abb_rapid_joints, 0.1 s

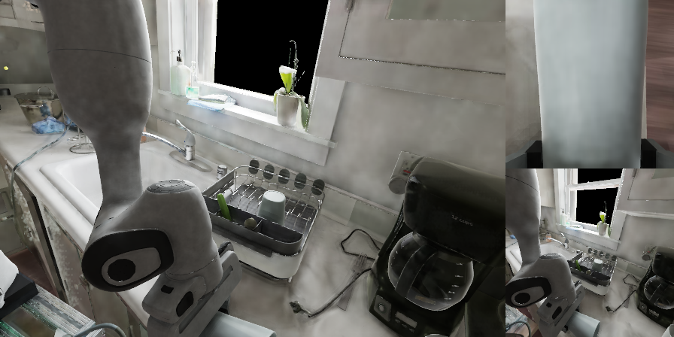R joints -49 31 -26 -144 -28 191 99, 141 -466 32, -3 -32 -95, -99 10 0, 61. Camera -109 -597 496, 85 31 -43, 39 -91 12
MoveAbsJ [-48.9,31.3,-26.3,-144.4,-27.7,191.5,99.2], vmax, fine, tool0;
g_MoveTo 61.4;

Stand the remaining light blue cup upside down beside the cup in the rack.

MoveAbsJ [-57.4,24.2,-18.7,-144.9,-30.7,184.0,96.3], vmax, fine, tool0;
g_MoveTo 56.8;
